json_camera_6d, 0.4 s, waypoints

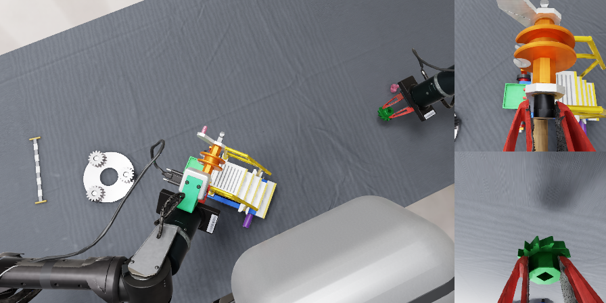R 428 -107 892, -37 30 88, 48 87 -10, 24. L -52 71 660, 25 -47 85, 93 35 -8, 16. Camera 923, 0 -23 -97
{"right": {"position": [0.428, -0.107, 0.892], "rotation": [0.798, -0.383, 0.465, 0.477, 0.873, -0.099], "gripper": 0.024}, "left": {"position": [-0.052, 0.071, 0.660], "rotation": [0.254, -0.811, -0.528, 0.935, 0.345, -0.081], "gripper": 0.016}}

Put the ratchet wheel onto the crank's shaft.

{"right": {"position": [0.382, -0.112, 0.874], "rotation": [0.479, -0.673, 0.564, 0.762, 0.637, 0.114], "gripper": 0.000}, "left": {"position": [-0.052, 0.071, 0.660], "rotation": [0.254, -0.811, -0.527, 0.935, 0.346, -0.081], "gripper": 0.000}}
